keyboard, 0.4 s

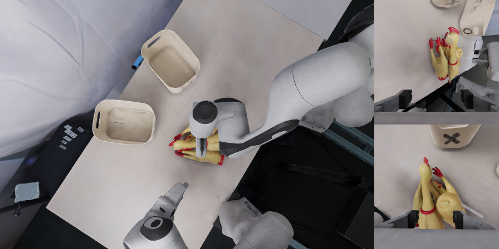R 61 920 45, 1 99 -16, 1 16 99, 55. L -10 921 -188, 57 66 49, 25 -71 66, 78. Camera 1092, 1 100 9, 100 -1 0

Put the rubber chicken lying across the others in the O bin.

R> a13 f10 s18 k1 q2 j1
